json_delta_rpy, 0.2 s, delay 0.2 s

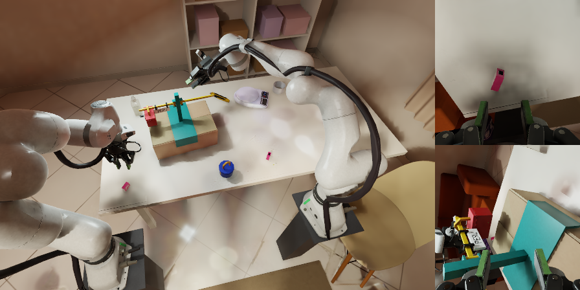R 682 -2 271, -15 85 -50, 35 -43 -83, 50. L 340 381 140, -19 7 -98, -27 -96 -2, 37. Camera -306 84 1084, 57 -13 -81, -23 -97 0

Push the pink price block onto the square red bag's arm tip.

{"right": {"grip": 0.59}, "left": {"position": {"x": -6.9, "y": 4.9, "z": -12.7}, "rotation": {"roll": 0.3, "pitch": 1.1, "yaw": -4.4}, "grip": 0.44}}
